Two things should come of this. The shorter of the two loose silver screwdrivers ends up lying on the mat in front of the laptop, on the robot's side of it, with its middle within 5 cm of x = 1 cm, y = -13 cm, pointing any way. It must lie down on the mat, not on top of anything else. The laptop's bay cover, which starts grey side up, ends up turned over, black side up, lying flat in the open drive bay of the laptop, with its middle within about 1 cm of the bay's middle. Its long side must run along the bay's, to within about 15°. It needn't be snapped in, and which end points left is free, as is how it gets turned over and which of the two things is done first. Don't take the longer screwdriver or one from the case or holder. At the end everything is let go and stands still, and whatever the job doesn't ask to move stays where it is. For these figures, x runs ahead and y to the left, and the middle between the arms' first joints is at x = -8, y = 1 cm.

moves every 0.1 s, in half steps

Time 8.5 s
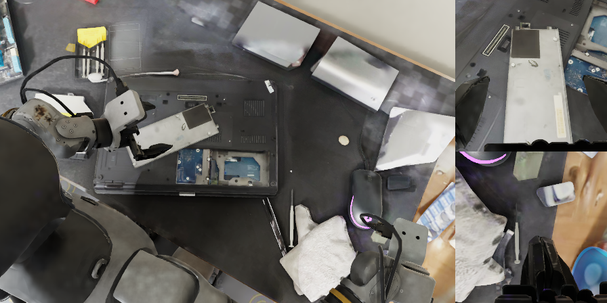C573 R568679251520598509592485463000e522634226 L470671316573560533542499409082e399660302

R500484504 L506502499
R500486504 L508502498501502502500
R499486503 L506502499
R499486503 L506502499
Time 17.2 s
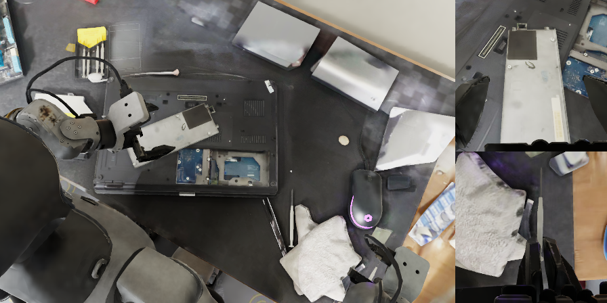C573 R559676245512597522583502444004e517634217 L471671315572561533541500409082e401660302

R503496501
hold
hold
hold
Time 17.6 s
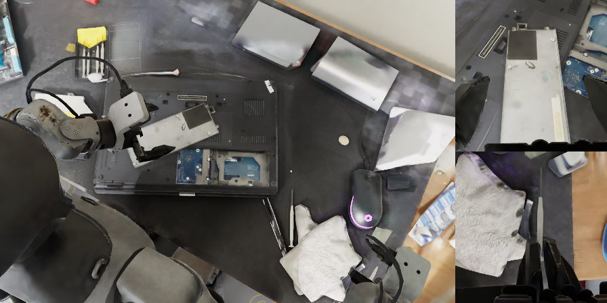C573 R559675245512597522583502444004e517634217 L471671315572561533541500409082e401660302

hold
R496500509500496500497e502498504
R486500533501482502497e507498508
R468502567501462502497e511496517
R445508596499440503497e517496523
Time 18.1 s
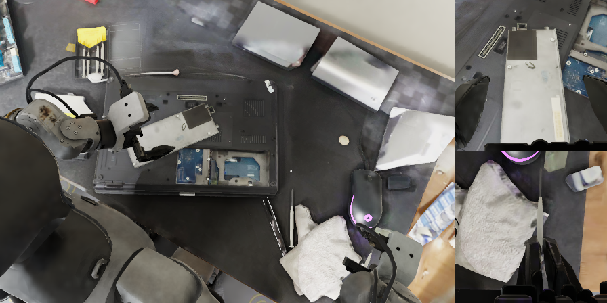C573 R556675253509596525590503456004e518633219 L471671315572561533541500409082e401660302

R417512611498422505497e520494528
R388514612499412510497e520490532
R362516598496404514497e520486532
R342520573493402517497e518484533
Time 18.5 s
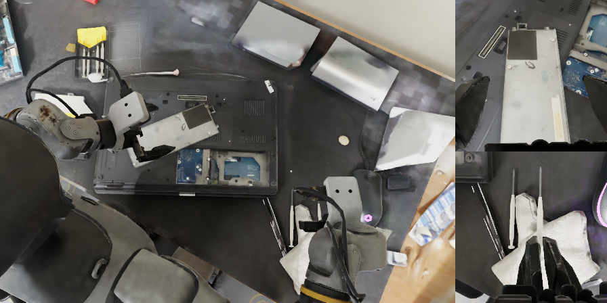C573 R541675271493596526600507501004e522631224 L471671315572561533541500409082e401660302

R331522540491402521497e517482532
R328522507486408524497e514482529
R338518479484416525497e513482527
R357514455482430526497e510482522
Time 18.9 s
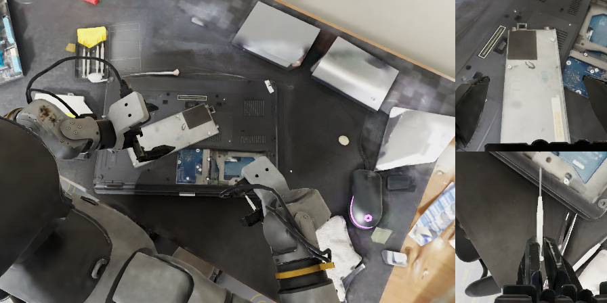C573 R510678275471595508579520558004e525627230 L471671315572561533541500409082e401660302

R381508444481444524497e506484515
R410504449484458520497e505488513
R440502462488472516497e502494508
R469502476492486511497e501498502
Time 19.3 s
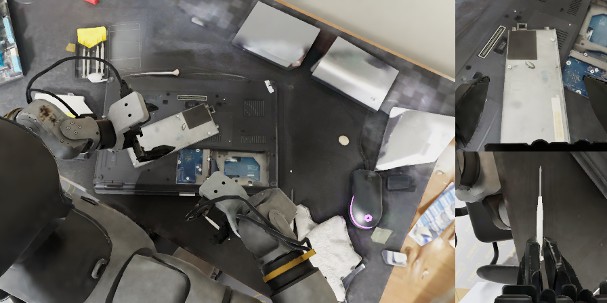C573 R497678268461592492561532572004e525625232 L471671315572561533541500409082e401660302

R486502492497494506497
R494502497
R495502498
R497502499
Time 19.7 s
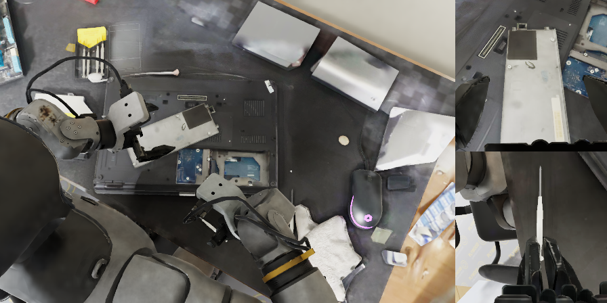C573 R496678267460591491559534573004e525625232 L471671315572561533541500409082e401660302

R497502499
hold
hold
hold
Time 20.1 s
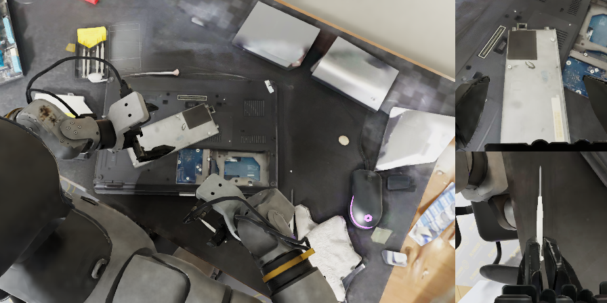C573 R495678267459591490559534573004e525625232 L471671315572561533541500409082e401660302

hold
hold
R498510501 L497512499499500503500
R498520501 L494524497497500506500
R501520502 L492526498497498506500
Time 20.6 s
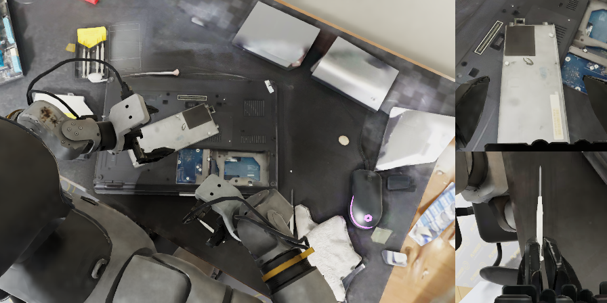C573 R495679267458590490558535573004e525626232 L471673315572562532541499409082e400660302

R504522500 L491528500498498505500
R504524500 L490532499498498505500
R503522501 L491528500498498505500
R502524499 L496522500
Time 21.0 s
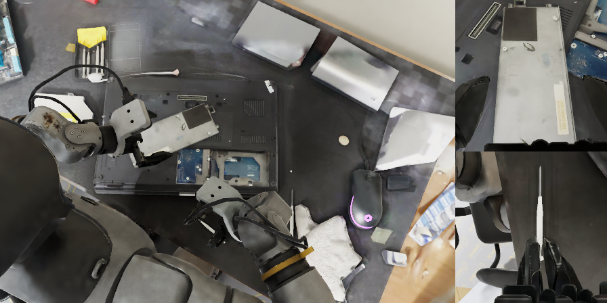C573 R495684267458590490559535573004e525628232 L469678314570565531542499409082e399662299

R502528499 L498522501
R503530501 L498524501
R503528501 L497522504
R504526498 L497516504
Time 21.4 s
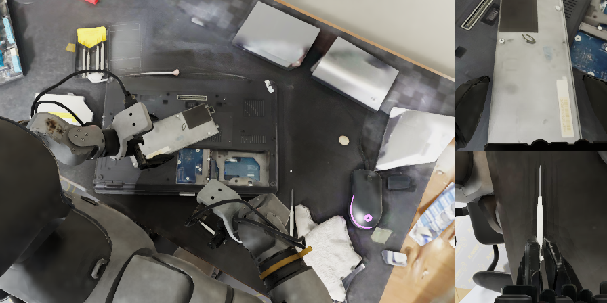C573 R495688267458590490559535573004e525631232 L469681314569565531542499409082e398662297

R502522499 L497510504
R502514499 L497508499
R502508499 L496508497
R503502501501500497517 L495508498499500503476
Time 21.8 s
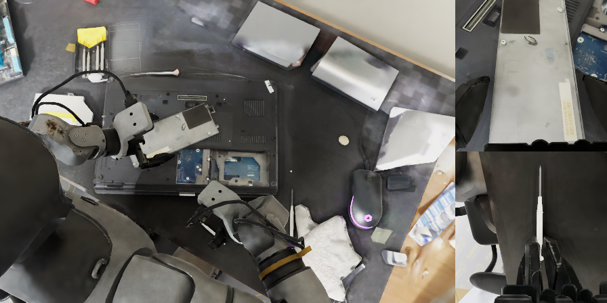C573 R495690267458590490559535573006e525632233 L469682315570564532542499409077e397662297

R502502499501500497517 L495510498499500503476e493494504
R500502500501500497512 L495510496499500503486
R506504506504502495500 L496508497499500503489
R508494510507500496500 L496508497500500504489
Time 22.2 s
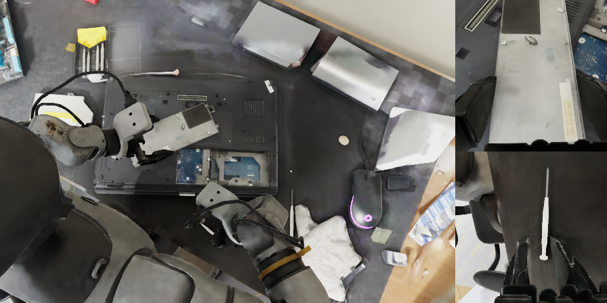C573 R494690266457590488557537573018e525632233 L469682315570564533543499410069e397662297

R508482511509498495500 L495508496498502505489
R508480510507498496500 L495508496
R498474505505494502500 L496508497
R501470506505494502500 L496506497
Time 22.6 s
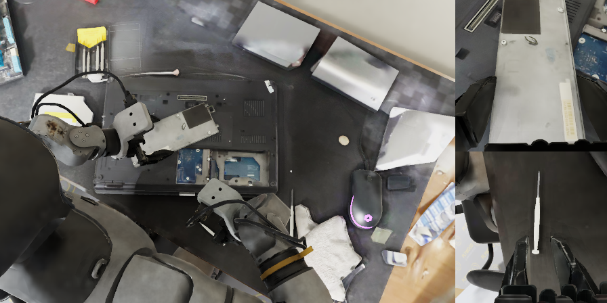C573 R496688268460591492558532575020e525630232 L469682315570564533543500410069e397662297

R501476506505494502500 L497506499
R499476510506494503540 L497498499
R500474513508492502540e504474503 L496490497
R501478511507494501540e502476504 L496490497
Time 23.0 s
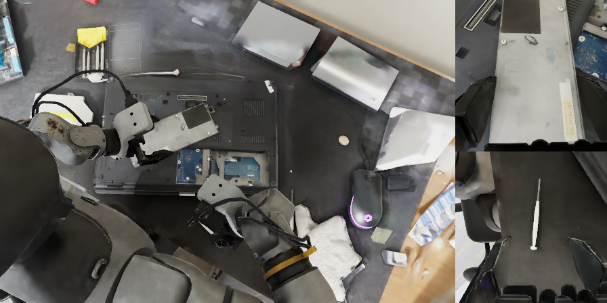C573 R497683270460591494554529579059e525627232 L469682315569565532542500409069e398661298

R501480515507494501529 L497480499
R499480519508492502516 L501468502
R502480517507492501505 L503466501
R504484516507494501500 L508458502500500487490
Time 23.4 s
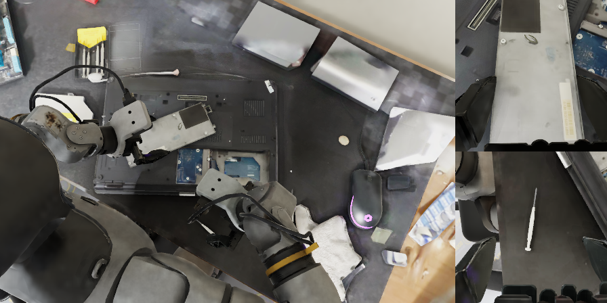C573 R496680272459591495550527582081e526625233 L468679314567568531541500409069e398661300

R504486516507494501500 L509456504497500481490
R504484520507494501500 L510450506495502478490e482482510
R504488516506496499500 L509456504496502480490e486484508
R506486519506494499500 L510458506492504473490
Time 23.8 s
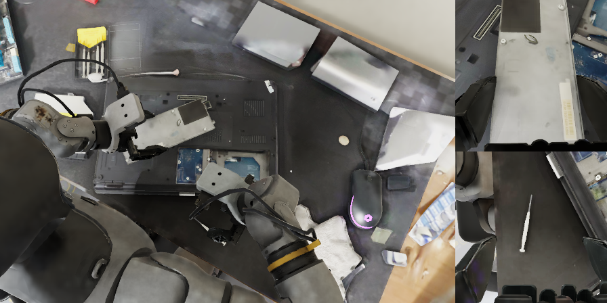C573 R496677275458591497547525585081e526625234 L468675314573564526539493408069e396659301

R505484522509492500500 L513456507489506463490
R506486519509494500500 L509462516494502469490
R505486518507494501500 L509458520496500468490
R506482524509492500500 L510456518492504465490
